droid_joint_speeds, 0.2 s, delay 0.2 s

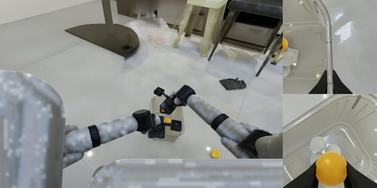R joints -15 17 -32 -89 -11 55 -39, 548 -66 111, 25 33 -91, 78 -63 -2, 32. L joints -20 30 -64 -107 -27 43 -49, 391 -38 118, 4 -35 -94, -98 15 -10, 7. Torso joints 18. Base. Camera 63 58 744, 69 0 -72, 0 -100 0

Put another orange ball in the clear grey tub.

[0.01, -0.26, 0.10, 0.50, -0.15, -0.35, 0.05, 0.69, 0.00, 0.00, 0.00, 0.00, 0.00, 0.00, 0.00, 0.97, 0.000, 0.000, 0.000, 0.00]
